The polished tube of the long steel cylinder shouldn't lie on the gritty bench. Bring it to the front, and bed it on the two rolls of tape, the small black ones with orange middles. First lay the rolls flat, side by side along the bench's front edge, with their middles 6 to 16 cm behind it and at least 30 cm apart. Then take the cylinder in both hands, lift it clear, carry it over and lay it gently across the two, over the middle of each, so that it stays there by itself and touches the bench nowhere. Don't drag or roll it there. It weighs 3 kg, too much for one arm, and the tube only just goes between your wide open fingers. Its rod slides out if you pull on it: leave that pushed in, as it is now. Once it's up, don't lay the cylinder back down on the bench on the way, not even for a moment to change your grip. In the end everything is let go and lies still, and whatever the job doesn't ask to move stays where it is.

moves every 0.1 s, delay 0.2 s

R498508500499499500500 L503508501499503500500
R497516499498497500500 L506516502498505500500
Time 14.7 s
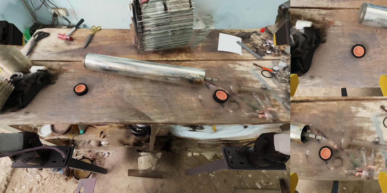C557 R612564339499587549600500502094 L393563339501587549600499501094

R494529498497495500500 L510527504497509500500
R491535496497492499500 L514531505498513501500
R489537495497491499500 L517534504498515501500
R487537495497489499500 L518533504498517501500
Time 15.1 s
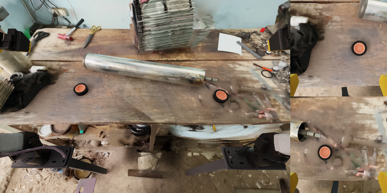C557 R611571339498589545600501503094 L394571340503590544600498497094

R487538495497489499500 L519533504499517500500
R486538495496489499500 L519534504499517500500
R488528495497491500500 L516525503499514500500
R488528496498491500500 L516525503499514500500
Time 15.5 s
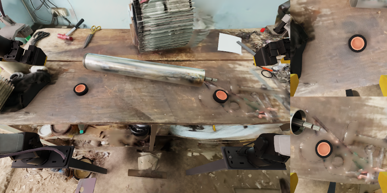C557 R609583339496591541599500510094 L398583342507592539599499484094

R488531497498490499500 L516529507499515501500
R486537495497489499500 L518538506497516501500
R489529495497491500500 L515530504497514500500
R490530496497491499500 L515530503497514500500
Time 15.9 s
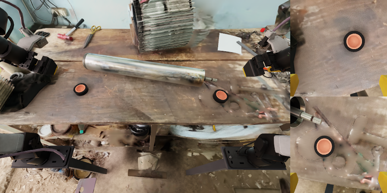C557 R606596338493593536598500519094 L402595343511593535595500470094

R489533498498490499500 L516531506498515501500
R487541496496490499500 L519538506497516501500
R489534494495492499500 L515531504497513501500
R490532494495492499500 L514527503497512501500
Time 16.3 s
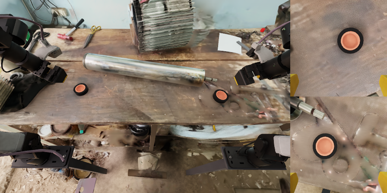C557 R603606338492594534596499527094 L406607344514595529590500457094

R492529497496492499500 L513524504498512501500
R492530496496492499500 L512525504498512501500
R493527495496493499500 L510523503499510501500
R493521496497494499500 L509518503500509500500
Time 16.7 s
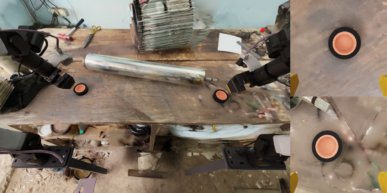C557 R601616337490595530594499533094 L410617345515596523585499447094

R495517497497495499500 L508513502500507500500
R495515497498496499500 L507511502499506500500
R496514496498496499500 L506510503500505500500
R496513496498496499500 L506509503500505500500
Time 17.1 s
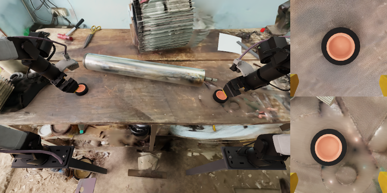C557 R599622337490596527593500537094 L412622345516597520581499441094

R496513496498496498500 L506509503500505500500
R496513496498496498500 L506509503500505500500
R497511496498496499500 L505508502500505500500
R498509497498497499500 L504505501500504500500
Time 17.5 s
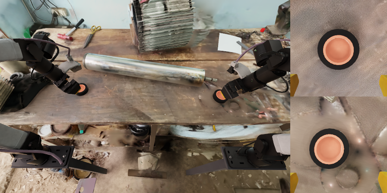C557 R599625337490596526592499539094 L413625346516597518579499438094

R498506497 L503503502
R498505497 L503502502
R498504497 L503502502
R498505497 L503501502
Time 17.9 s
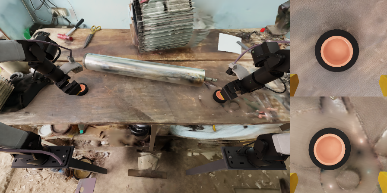C557 R598627337490596525592499540094 L414626346516597517577499437094

R498504498 L503501502
R499503499 L502501502
L502501501
hold
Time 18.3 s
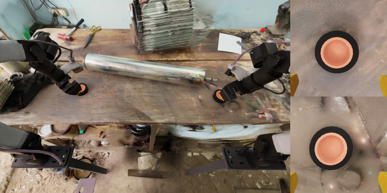C557 R598628336490597524591499542094 L414627346516597518577499436094

hold
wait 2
R496504501 L501504503
R492509503 L502508505
R489513504 L502512506
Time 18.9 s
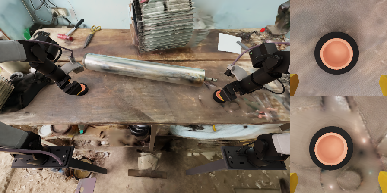C557 R598628336490597524591499542094 L414627346516597518576499435094

R489514503 L502513505
R494509501499503501500 L502508502
R498504500499504501500 L501503500
R500500500499504500500
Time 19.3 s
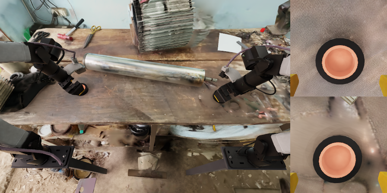C557 R594632338490596524589498545094 L415631349516597518576500435094

R500499501500503500500
R500505503 L502506502
R499510504 L503512503
R499514502 L503515501
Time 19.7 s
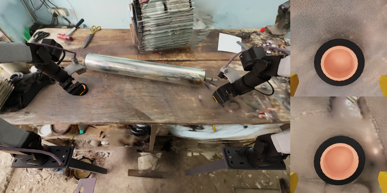C557 R594633338490597524590498544094 L415631349516597518576500435094

R499511499 L502511499
R499508500 L501508500
R499507501 L501507501
R499508501 L501509500
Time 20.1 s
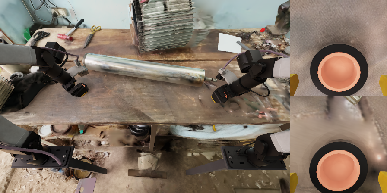C557 R593637339490597524590498543094 L416635349516597518575500434094

R499509500 L502509500
R499509501 L502509501
R500508501 L502508501
R500505500 L500505500
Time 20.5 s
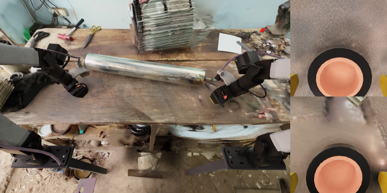C557 R593639339490596525590498543094 L416638350516597518575500434094

R500502499 L500502499
hold
hold
hold
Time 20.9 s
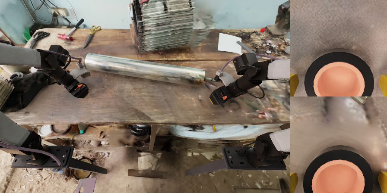C557 R593641340490597524590499543094 L416639350516597518575499434094

R500500500500502501460 L500500500500498500460
R500499500500501501460 L500500500500498500460
R500499500500501500474 L500500500500499500474
R500499500500500500480 L499499500500500500479
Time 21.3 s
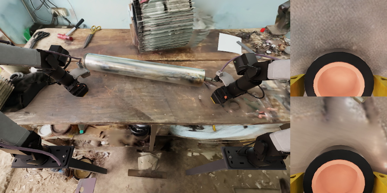C557 R593641339490597524591499542071 L416639350516597518576499435071

R500499500500500500479 L499499500500500500479
R500499501500500500479 L499499500500500500479
R499493500 L500494500
R498488500 L500489500
R490474501501496500490 L504479497501505500490
R482460503502492501490 L509470496502509500490
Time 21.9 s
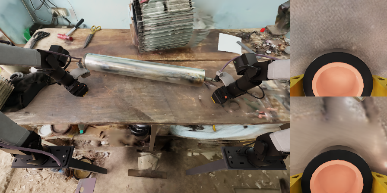C557 R593641339490597523591499542068 L417639350516597518576499435069

R473454509506489501490 L514467498504513500490
R468453513509487502490 L518467502507517499490
R466459509507486502490 L519471501507518498490
R463466506506486502490 L520475498506519498490
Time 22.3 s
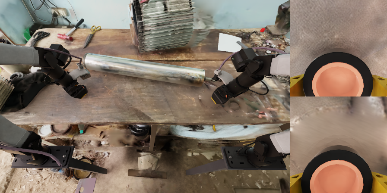C557 R587633335489598517587501550068 L419635345516598511572496430069

R459471505506485502490 L521477497506520498490
R458474503506486502490 L521478497506520498490
R458479502505487502490 L521481496506520498490
R457484502504487502490 L521483495505520497490
